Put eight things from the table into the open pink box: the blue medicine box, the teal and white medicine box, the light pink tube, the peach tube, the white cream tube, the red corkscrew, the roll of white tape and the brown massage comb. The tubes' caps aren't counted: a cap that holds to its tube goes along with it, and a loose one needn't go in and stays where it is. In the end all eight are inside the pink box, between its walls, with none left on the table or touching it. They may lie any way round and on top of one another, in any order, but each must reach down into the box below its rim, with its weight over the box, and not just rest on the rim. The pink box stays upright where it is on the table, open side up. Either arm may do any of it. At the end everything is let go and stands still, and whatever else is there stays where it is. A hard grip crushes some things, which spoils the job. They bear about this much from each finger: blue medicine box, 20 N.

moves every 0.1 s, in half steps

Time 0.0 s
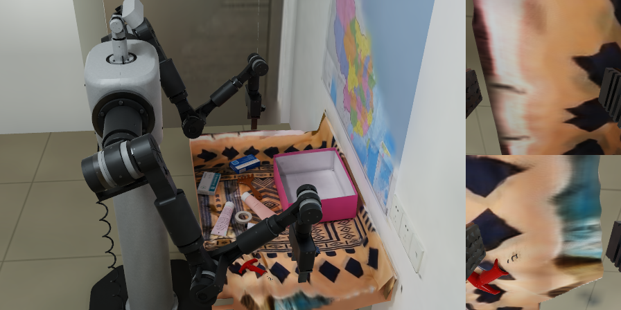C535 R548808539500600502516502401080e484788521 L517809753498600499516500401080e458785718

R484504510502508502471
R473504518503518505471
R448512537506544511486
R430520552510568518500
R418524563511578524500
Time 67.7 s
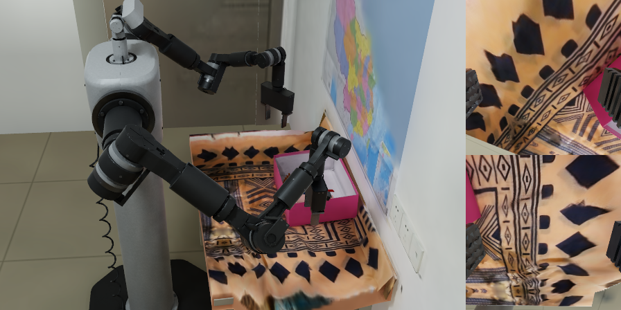C535 R560789580500600501513501401081e516752517 L540789722499600499569500427079e480750772

L494500515
L499502506
hold
hold
hold
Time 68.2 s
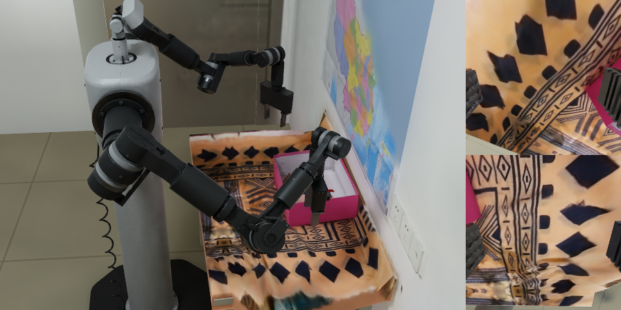C535 R560789580500600501513501401081e516752517 L539789723499600499568500427079e479750773

hold
hold
hold
hold
hold
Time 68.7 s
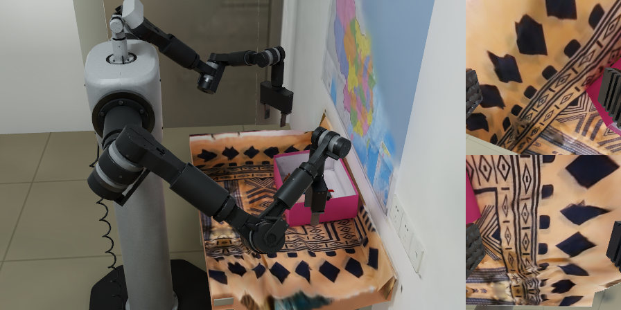C535 R560789580500600501513501401081e516752517 L539789723499600499568500427079e479750773

hold
hold
hold
hold
hold
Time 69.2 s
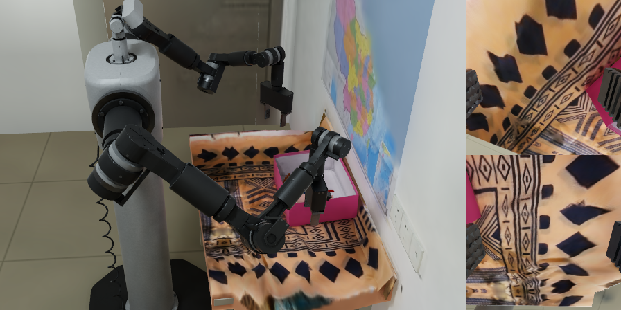C535 R560789580500600501513501401081e516752517 L539789723499600499568500427079e479750773

done
